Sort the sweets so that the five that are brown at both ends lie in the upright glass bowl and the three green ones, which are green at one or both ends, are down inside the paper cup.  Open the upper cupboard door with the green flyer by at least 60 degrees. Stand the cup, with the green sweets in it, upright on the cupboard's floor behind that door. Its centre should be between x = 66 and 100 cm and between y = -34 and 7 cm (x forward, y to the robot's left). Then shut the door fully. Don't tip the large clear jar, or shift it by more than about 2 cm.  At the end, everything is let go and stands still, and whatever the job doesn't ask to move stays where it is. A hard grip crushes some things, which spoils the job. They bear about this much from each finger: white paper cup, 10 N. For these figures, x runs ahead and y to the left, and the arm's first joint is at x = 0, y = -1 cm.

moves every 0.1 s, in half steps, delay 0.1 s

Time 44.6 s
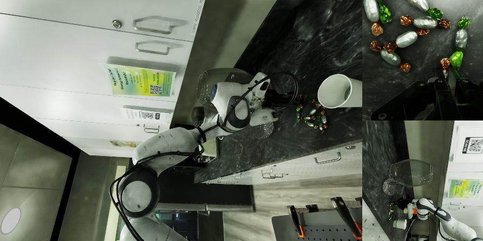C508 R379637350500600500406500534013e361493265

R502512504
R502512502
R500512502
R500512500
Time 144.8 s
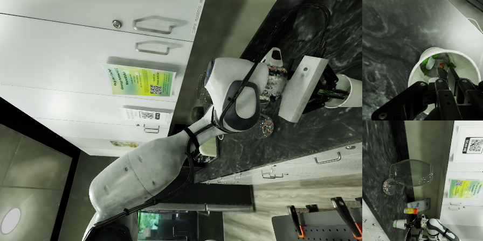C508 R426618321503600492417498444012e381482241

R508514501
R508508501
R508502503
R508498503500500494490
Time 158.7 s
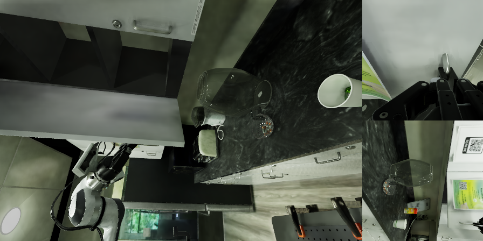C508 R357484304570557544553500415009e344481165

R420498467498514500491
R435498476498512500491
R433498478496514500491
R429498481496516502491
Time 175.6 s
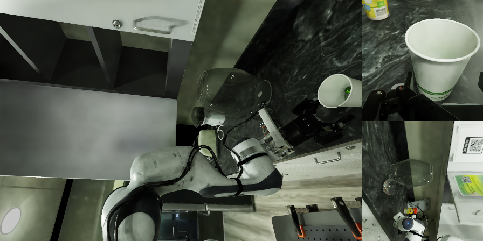C508 R423624320587541528531500405088e384489251

R528528526
R527528524
R525530522
R523530521
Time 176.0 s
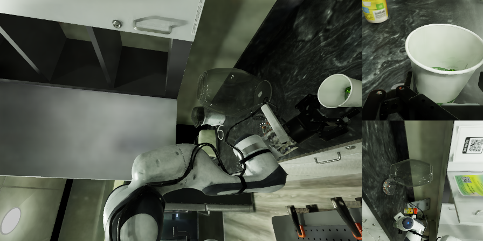C508 R427624322587541528531499405088e386490251

R523530521
R519530519
R513530517
R509530515
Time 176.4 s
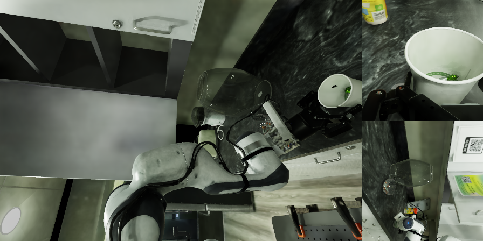C508 R429624323587541528531500405088e387491251

R507528514500496504500
R505528514
R505524512
R503518508
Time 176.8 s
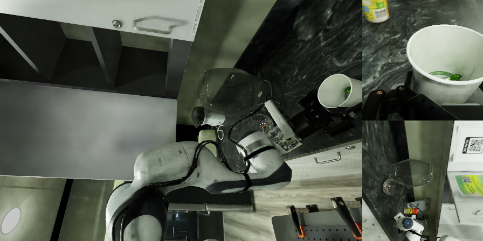C508 R429627324586542529532500405088e388492252

R502510504
hold
hold
R498494500
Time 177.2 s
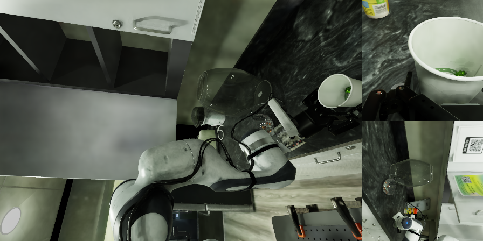C508 R430629325586543529532500405088e389494253

R498494500
R498494498
R500494498
R498494498
R500494498
R498494498
R500494498
R498496498
R498496498
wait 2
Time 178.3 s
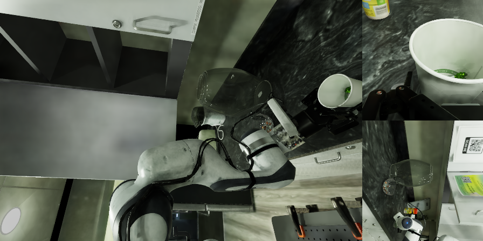C508 R430628325586542530533500405088e389494253

R498500496
R498500496
Re490496503
hold
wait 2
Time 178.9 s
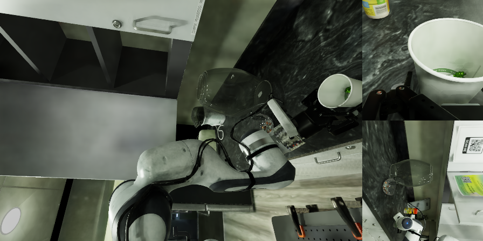C508 R430628324585543530533500406088e389493253

hold
hold
hold
hold
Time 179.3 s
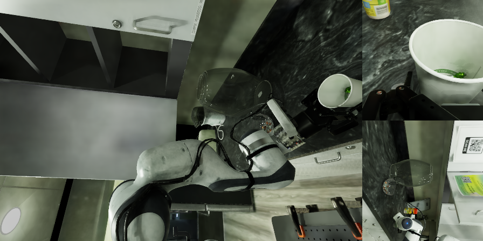C508 R430628325586542530534499406088e388493253

hold
hold
R500500500500502500488
R500500500500500500488
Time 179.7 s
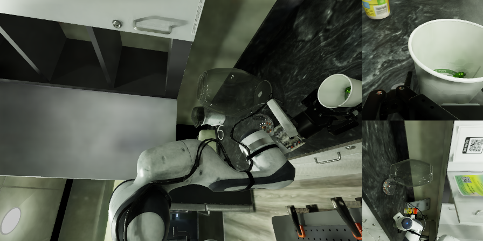C508 R430628324586542530533500406086e388493253

R500500502500500500490
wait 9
R500484500
R500468500
R496442502
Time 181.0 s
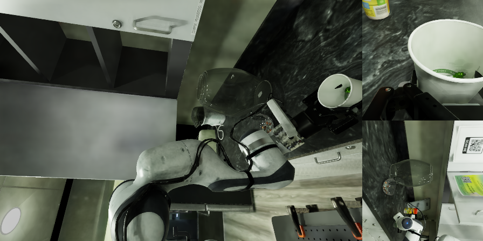C508 R430627325586542530533500405075e386492252

R492422503
R469402512
R451390519496498498500
R430382530494498498500
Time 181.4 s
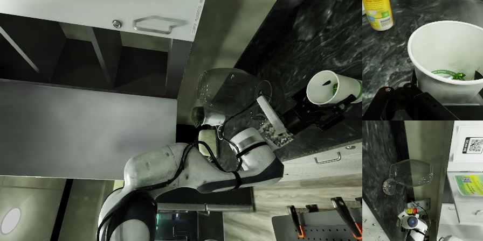C508 R427616328586543529531503405075e380486248

R417378537494498496500
R411376540494496496500
R411374542494494496500
R417372543494488496500
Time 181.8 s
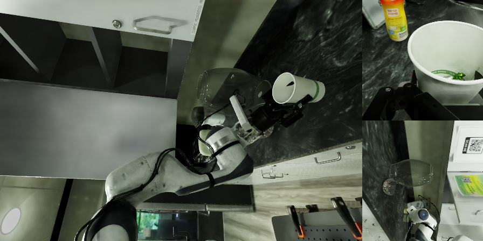C508 R413598335585543529531503405075e368478240

R423370543492484495500
R427366541492478495500
R429364540494472494500
R430360536494466494500
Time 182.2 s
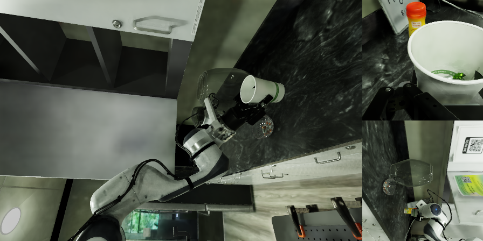C508 R400580343582544537540504408075e355472230

R432360532495464492500
R432360526493462492500
R434362522493462490500
R437364520495462490500e444500408
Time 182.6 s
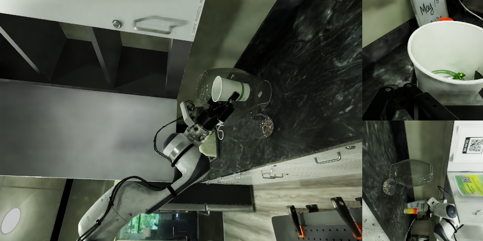C508 R387558351573544553557504418075e343470216

R438366522495462492500e461502417
R440368522493462492500
R442370526493462492500
R452368527493466492500
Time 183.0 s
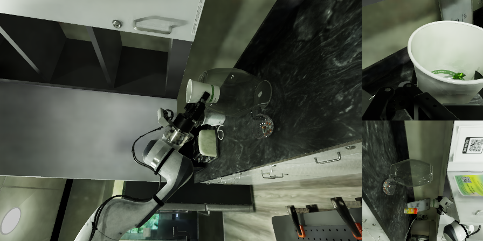C508 R375537355560542567573505432075e337470204

R462366526493468492500
R479364523493474492500
R489364519493478492500
R505364512493482492500
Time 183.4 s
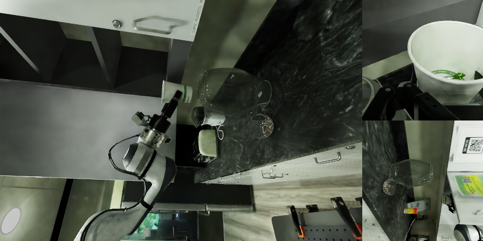C508 R368513358550541576582505443075e337471195

R515368509491486491500
R526386506489492491500
R532406504489498491500
R528454506486500493500
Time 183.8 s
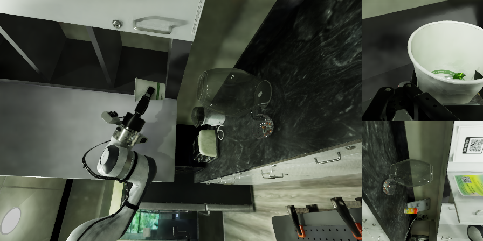C508 R369489357545539580586506449075e340471191

R521492509486502493500
R519520509484502493500
R517530511484504493500
R517532511484504493500
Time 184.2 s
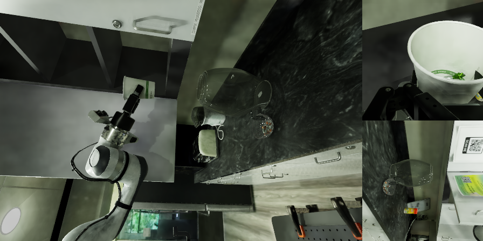C508 R369484357545539581586506450075e342471190

R517530511484504493500
R513524513488502495500
R507514512492500497500
R501506510
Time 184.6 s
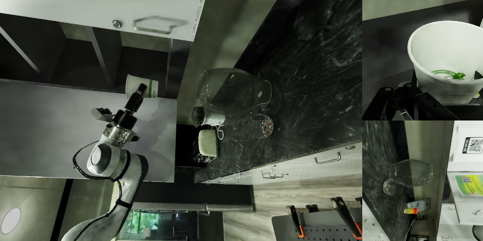C508 R371488358547542578586501448075e342471191

R500500504
hold
R498498498
R498498496
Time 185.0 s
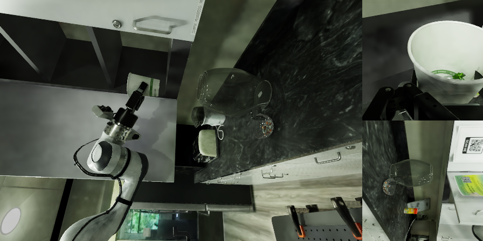C508 R371488359547543577586500449075e343471193

hold
R500500496
R500500496
R500500496
R500500496
R502500496
R502500496
R502500496
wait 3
R502504498
R507504516
R514506533
R524506562
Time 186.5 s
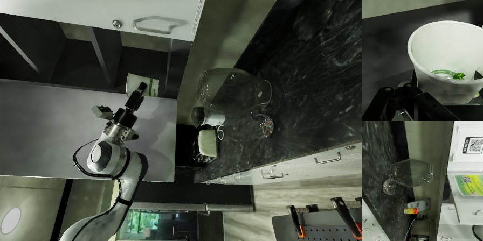C508 R372488359547543577586500448075e343470194

R532506588
R528500592
R529498606
R529496614
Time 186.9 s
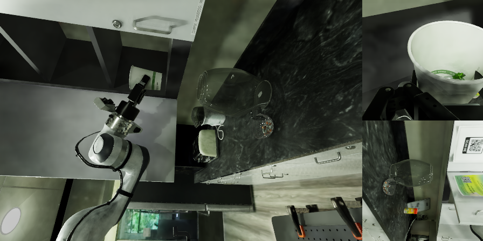C508 R376490366548545576585499447075e345470202

R530494620506498498500
R525494604506498498500
R525496606506498500500
R527496608506498500500
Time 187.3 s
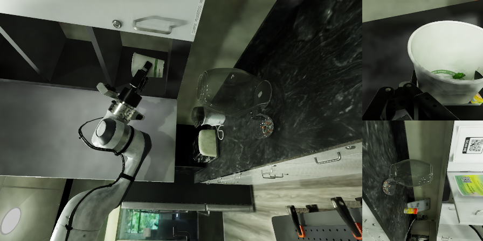C508 R381491378548545576585498447075e349469213

R531494616506498500500
R524496596506498500500
R526498594
R525498586
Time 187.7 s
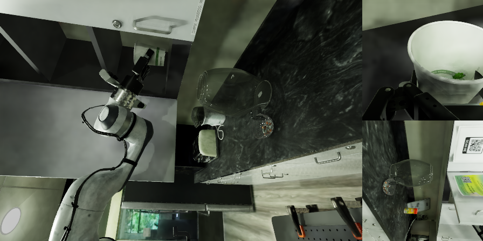C508 R384492389547545576585500448075e353471224

R523496582
R518496567
R513508555
R509516545
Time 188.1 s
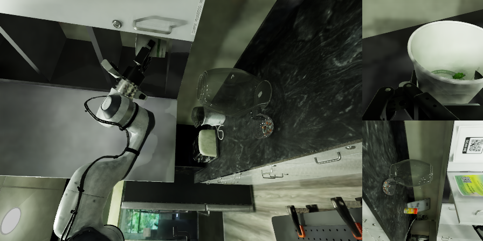C508 R387492397546544577586501448075e356472231

R508520537
R506520530
R502520526
R501516522
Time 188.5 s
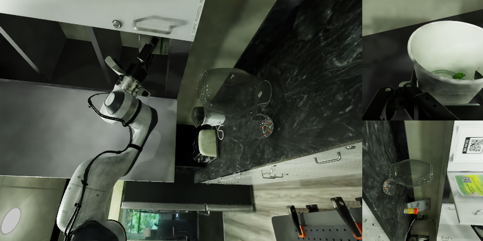C508 R388495399547544576586499448075e357473233

R501516522
R499518520
R499518518
R497514518
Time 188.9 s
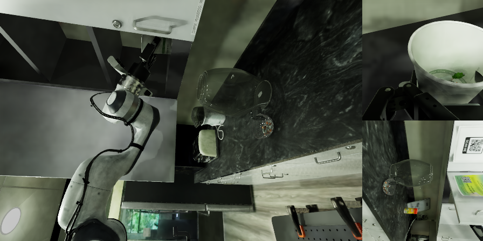C508 R388497399547544576585499448075e358473234

R497512516
R497510516
R497508516
R497508516
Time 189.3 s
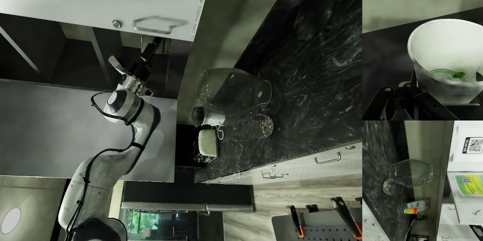C508 R388497399548544576585499448075e358474234

R497508516
R497506512
R499500508
R500496506
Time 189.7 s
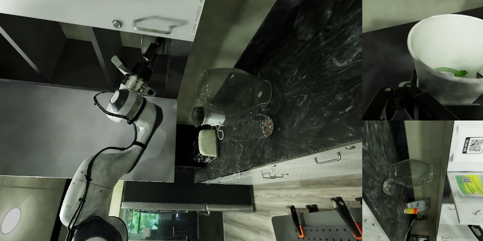C508 R388499401547543577586500448075e358474235

R502492502
R500494502
hold
hold
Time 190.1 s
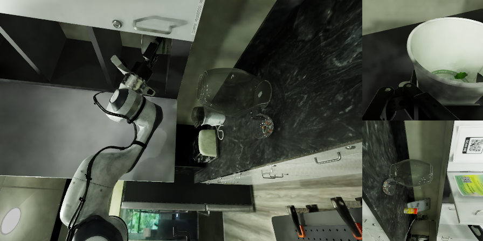C508 R388498401547543578586500448075e358474236

hold
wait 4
R502500498500502500512
R502500498500502500512
R502500498500502500510
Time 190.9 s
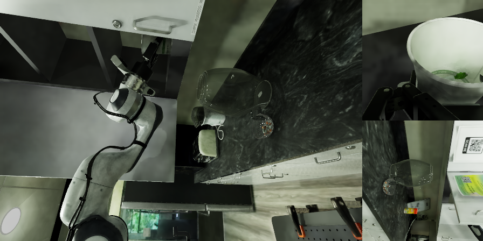C508 R388498401547543578586500448087e358474236

hold
hold
hold
hold
